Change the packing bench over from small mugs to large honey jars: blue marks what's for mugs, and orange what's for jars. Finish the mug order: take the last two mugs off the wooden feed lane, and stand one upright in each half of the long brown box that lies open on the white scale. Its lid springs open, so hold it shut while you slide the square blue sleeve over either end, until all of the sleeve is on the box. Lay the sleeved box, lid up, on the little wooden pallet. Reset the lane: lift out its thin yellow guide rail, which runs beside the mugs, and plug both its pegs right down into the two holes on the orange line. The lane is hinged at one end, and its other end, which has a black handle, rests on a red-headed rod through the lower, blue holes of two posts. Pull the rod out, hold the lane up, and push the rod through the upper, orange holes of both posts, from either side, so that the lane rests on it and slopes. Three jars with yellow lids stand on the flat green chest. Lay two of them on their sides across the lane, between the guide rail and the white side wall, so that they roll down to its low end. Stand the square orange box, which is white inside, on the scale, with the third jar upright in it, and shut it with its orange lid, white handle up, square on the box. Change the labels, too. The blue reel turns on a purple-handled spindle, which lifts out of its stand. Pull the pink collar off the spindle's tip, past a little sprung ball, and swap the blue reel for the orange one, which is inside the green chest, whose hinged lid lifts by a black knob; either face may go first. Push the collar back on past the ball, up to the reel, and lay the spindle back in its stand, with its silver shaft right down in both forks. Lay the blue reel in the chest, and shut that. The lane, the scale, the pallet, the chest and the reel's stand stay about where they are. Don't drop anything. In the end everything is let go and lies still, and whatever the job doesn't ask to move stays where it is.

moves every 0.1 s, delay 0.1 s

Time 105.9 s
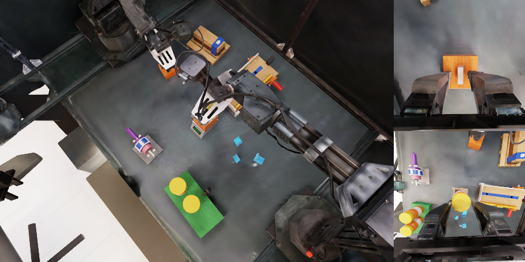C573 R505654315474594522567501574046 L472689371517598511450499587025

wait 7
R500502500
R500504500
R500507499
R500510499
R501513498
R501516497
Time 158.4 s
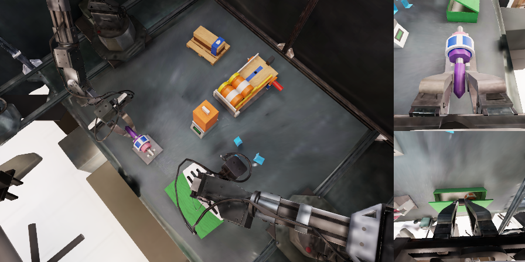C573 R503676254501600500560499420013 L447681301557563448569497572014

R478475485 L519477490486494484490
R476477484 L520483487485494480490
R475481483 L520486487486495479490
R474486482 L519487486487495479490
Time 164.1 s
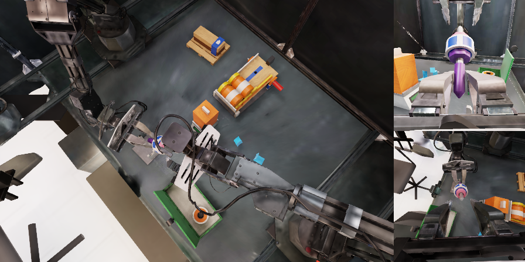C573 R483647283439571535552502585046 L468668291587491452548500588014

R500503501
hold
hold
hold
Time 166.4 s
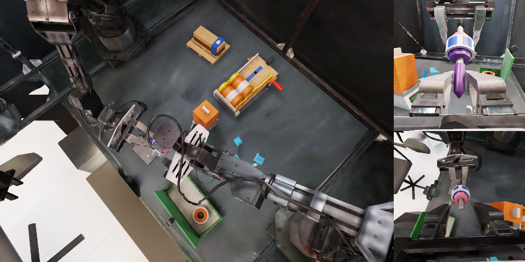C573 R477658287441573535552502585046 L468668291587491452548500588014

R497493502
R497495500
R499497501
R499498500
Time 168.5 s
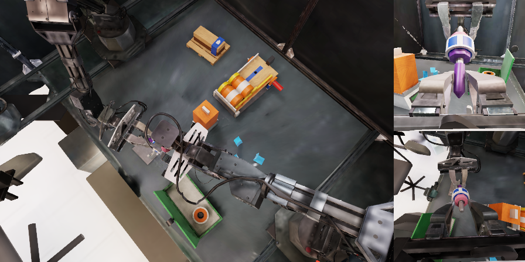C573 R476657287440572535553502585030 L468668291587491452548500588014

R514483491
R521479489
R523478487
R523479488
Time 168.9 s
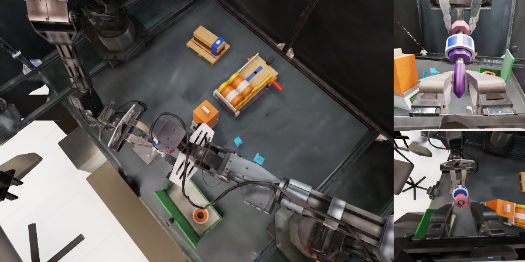C573 R481650285440571536553502585030 L468667291587490452548500588014

R522481487
R529497490495501493490
R535511492492502487490
R538538500486504478490
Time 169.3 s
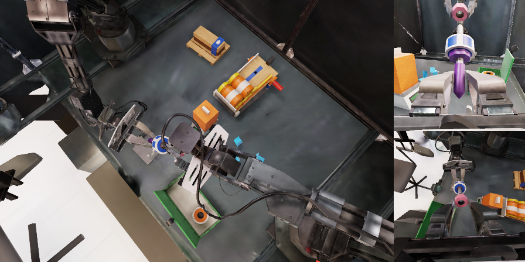C573 R489643281441573535553502585030 L468668291587491452548500588014

R540557507482505472490
R539567510479506469490
R538567512479506468490
R534566509480505471490
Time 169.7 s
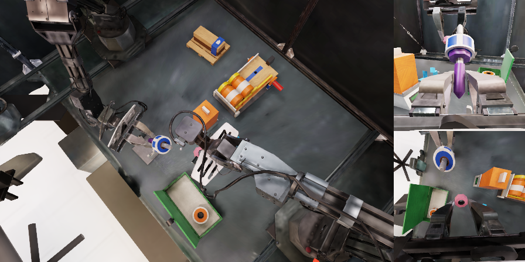C573 R502661282470593520559502581030 L468668291587491452548500588014

R531563509483504475490
R522558505488503483490
R514554503493502489490
R508548501496501494490
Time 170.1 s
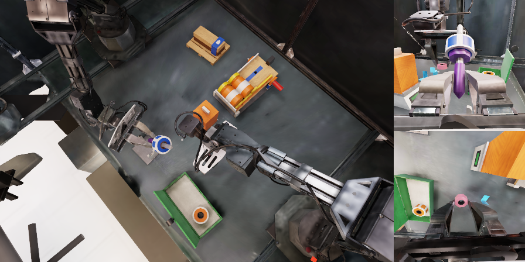C573 R510681285496600503563500578030 L468668291587491452548500588014

R506544498498500497490
R507533497
R508524497
R507514497498500498490
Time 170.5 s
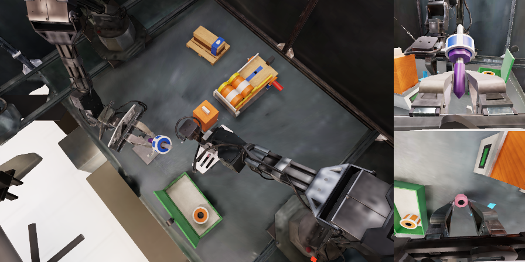C573 R510693286497600502563500578030 L468668291587491452548500588014

R507510496498500497490
R508507495498500497490
R508506496498500498490
R507506496498500498490
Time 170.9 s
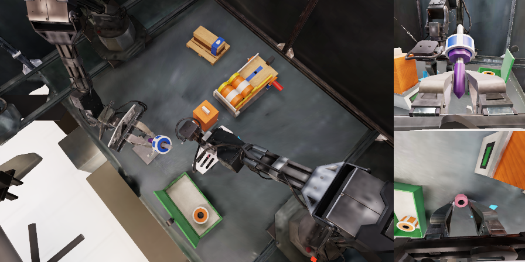C573 R510694286498600502563500578030 L468668291587491452548500588014

R507505496
R506505497
R504504498
R503502499
R502501499
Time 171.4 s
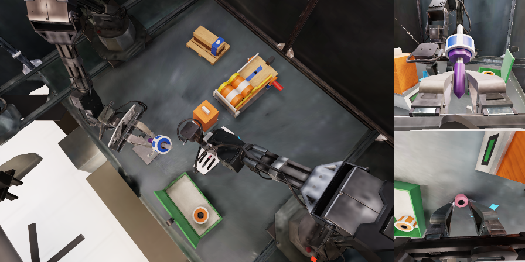C573 R512696285499600501563500578030 L468668291587491452548500588014

hold
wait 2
R499499500500500500533
R499499500500501500533
R500500500500501500527
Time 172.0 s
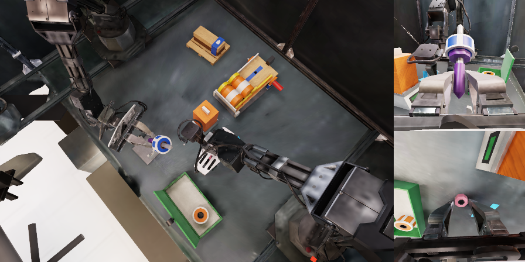C573 R512696285500600500563500578045 L468668291587491452548500588014

R499500501500500500507
hold
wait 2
R499478501
R498456501
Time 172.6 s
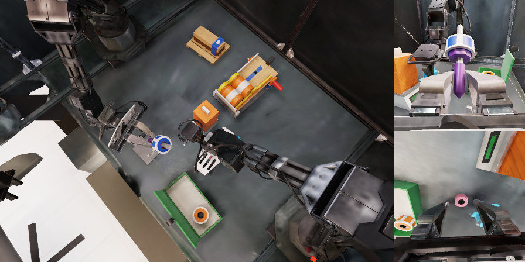C573 R512696285500600499563500578062 L468668291587491452548500588014

R491437501505499507500
R485431499508498512500
R472428495515496522500
R464428491519494528500
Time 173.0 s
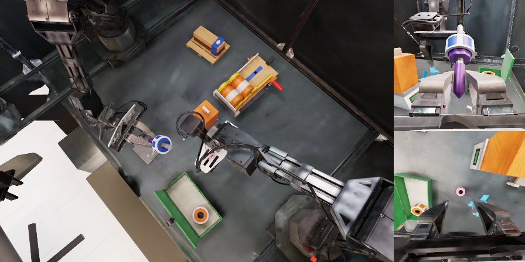C573 R510676285492600506563501578062 L468668291587491452548500588014

R460429486521493532500
R460430484521493533500
R456446490519494530500
R452462495517494527500
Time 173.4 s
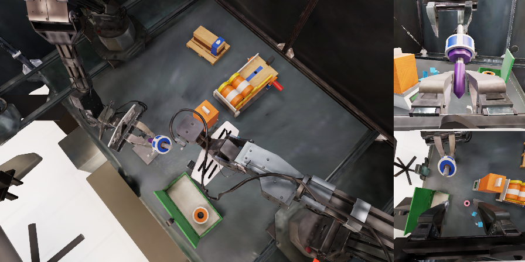C573 R497652282456585528556502583062 L468668291587491452548500588014

R459492502511496517500
R465513508505498508500
R480518505
R489508501
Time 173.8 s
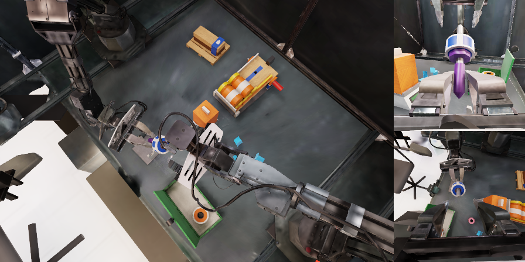C573 R484649284440572536553502585062 L468668291587491452548500588014

R493499498
R493497498
R494497498
R494497498
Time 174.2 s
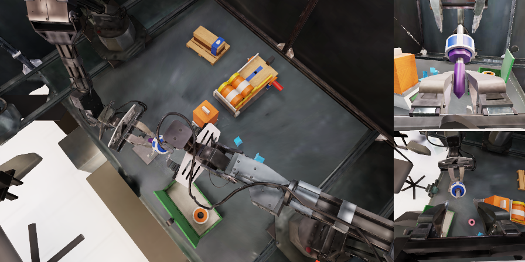C573 R483651285440572536553502585062 L468668291587491452548500588014

R496498498
R497499498
R498499499
hold
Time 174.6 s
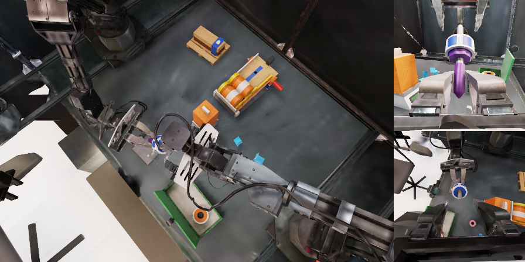C573 R482650284439571536552502585062 L468668291587491452548500588014

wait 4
R494507503
R488513507
R484518509
R484519509
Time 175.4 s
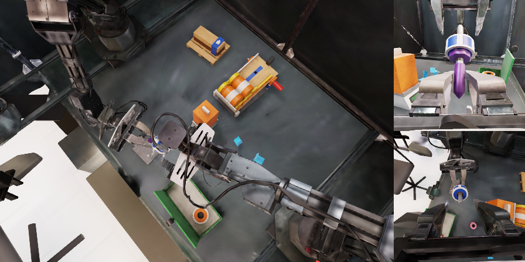C573 R479653286439571536552502585062 L468668291587491452548500588014

R484519509
R483519508
R489511505
R495504502
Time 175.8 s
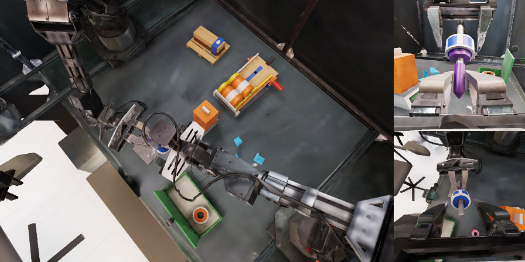C573 R474659289439571535552502585062 L468668291587491452548500588014

hold
hold
hold
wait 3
R501500500501500500460
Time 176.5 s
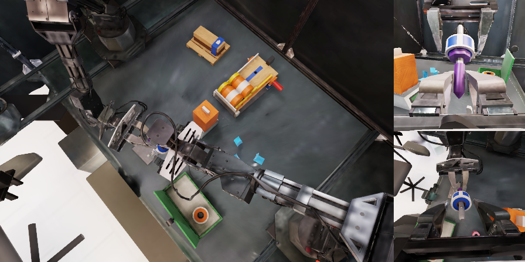C573 R473660289439571535552502585062 L468668291587491452548500588014

R500500499501500500460
R500500499500500500460
R501500500500499500460
R502500500500500500460
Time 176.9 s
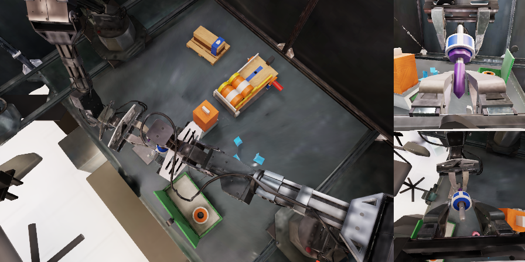C573 R473660289439571536552502585048 L468668291587491452548500588014

R509490497
R516482492
R520476489
R522476488
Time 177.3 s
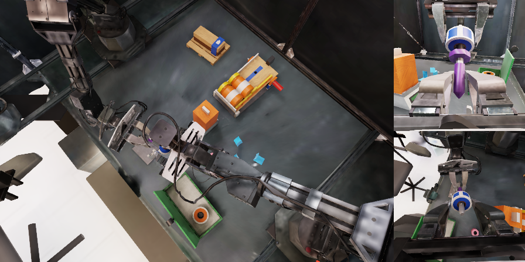C573 R475656288439571536552502585048 L468667291587491452548500588014

R522476487
R522476487
R522477487
R522477487
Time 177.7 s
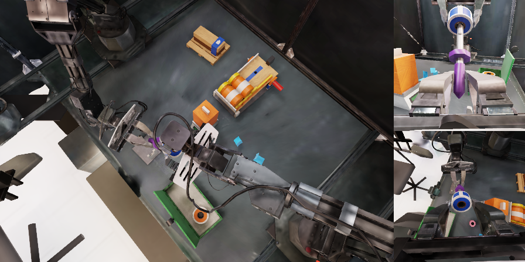C573 R483647284439570537553502585048 L468667291587490452548500588014

R521487483495509499490
R519496480489519498490
R512514478484530496490
R506525479481537495490
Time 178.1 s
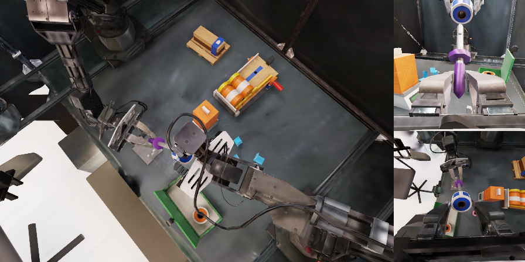C573 R490642278445574539567511573048 L468668291587491452548500588014

R501530481480541495490
R500532482480543495490
R500532483479543495490
R500532482479543495490
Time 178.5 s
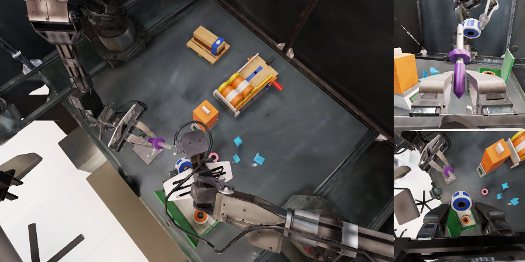C573 R491652270469586540595523522048 L468668291587491452548500588014

R499532481478543496490
R499532479477544496490
R499534479477544496490
R500535480476545496490
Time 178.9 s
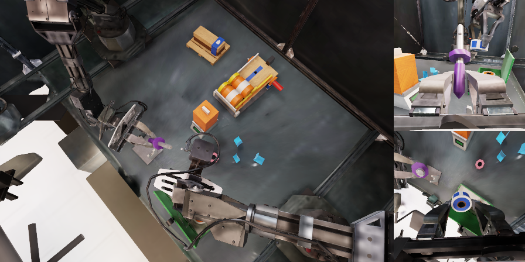C573 R490663262490596524591519462048 L468668291587491452548500588014

R501541484479539496490
R501546488483533497490
R502546494490520498490
R504545497495509498490
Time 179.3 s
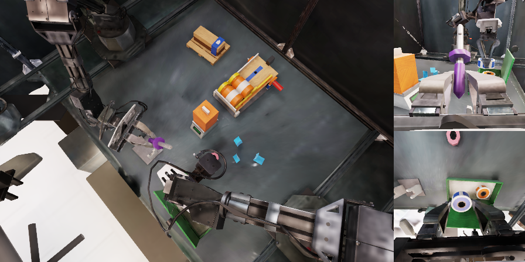C573 R488677256498600503564504424048 L468668291587491452548500588014

R506542499497503498490
R507540500498502498490
R508531501
R507522501
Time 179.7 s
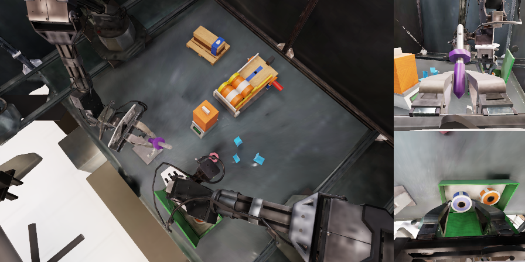C573 R488690255498600501561502421048 L468668291587491452548500588014

R507513502
R508508501
R508505501
R508504501
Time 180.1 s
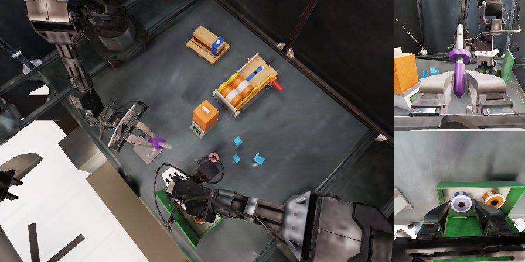C573 R488693255498600501561502421048 L468668291587491452548500588014

R507504501
R507505501
R506503501
R504502501
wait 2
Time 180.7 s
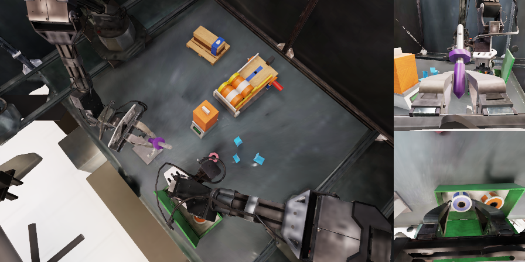C573 R489694256499600500560500420048 L468668291587491452548500588014

hold
hold
R500500500500499500514
R501501500500499499513
R500500500500500500511
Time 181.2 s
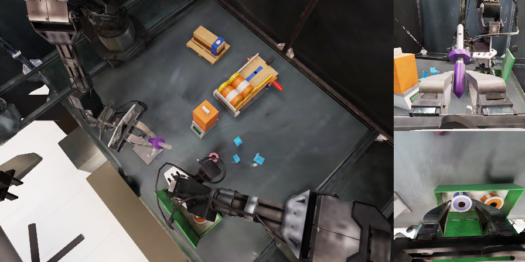C573 R489694256500600500560500420054 L468668291587491452548500588014

hold
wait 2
R500487500
R499474501
R503468493
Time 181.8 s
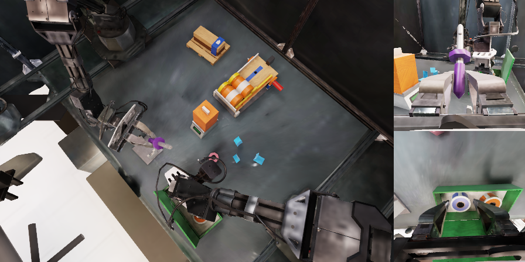C573 R490693255501600499560499420060 L468668291587491452548500588014

R507468485
R516479470
R524490457
R521503459
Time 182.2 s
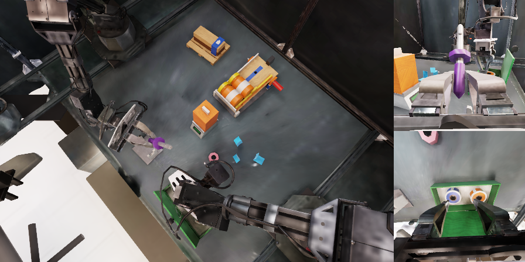C573 R495685250501600500559499419060 L468668291587491452548500588014

R517512467
R510510482
R504504491
R501501496
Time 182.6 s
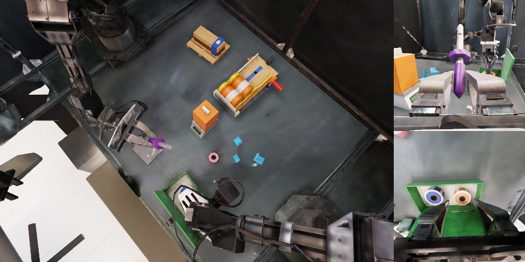C573 R500688240500600500560500420060 L468668291587491452548500588014

R499499497
R499499497
R499498497
R499499497
hold
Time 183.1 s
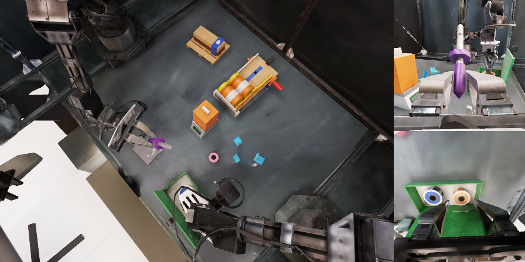C573 R500688240500600500560500420060 L468668291587491452548500588014

hold
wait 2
R500507500
R500514500
R501520499
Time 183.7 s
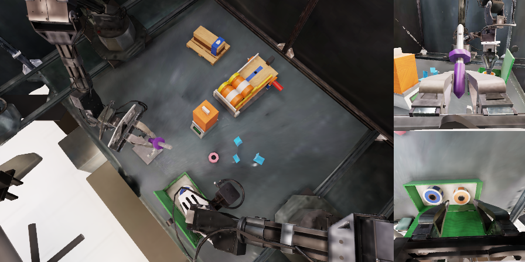C573 R500688239499600500560500420060 L468668291587491452548500588014

R502523498
R502516499
R502509500
R503505500
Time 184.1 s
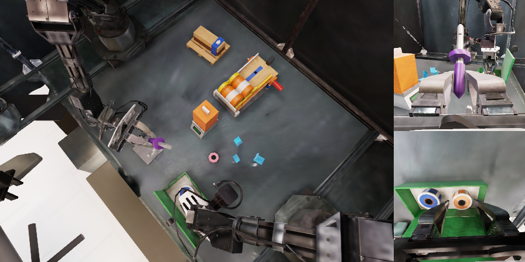C573 R499694239499600500560501420060 L468668291587491452548500588014

R503504500
R502503500
R502503500
R502503500
hold
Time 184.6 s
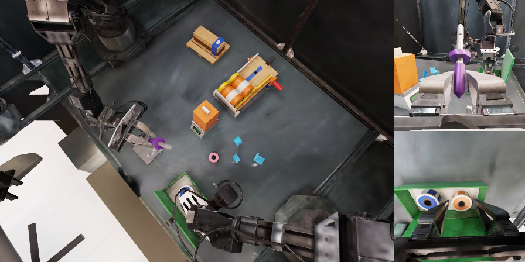C573 R500694239499600500560500420060 L468668291587491452548500588014

hold
hold
hold
R500499500500500500460
R500500500500499500460
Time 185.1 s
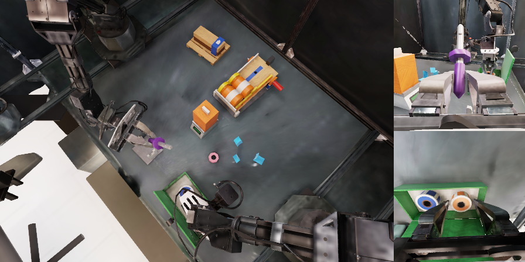C573 R500695239500600500560500420054 L468668291587491452548500588014

R499499500500500500460
R500500501500500500460
R499500500500500500460
R499478500
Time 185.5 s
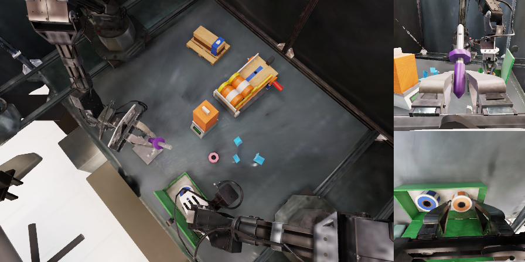C573 R500695239500600500560500420048 L468668291587491452548500588014

R499457500
R494439509505490502490
R492434516510481503490
R490440526516467504490
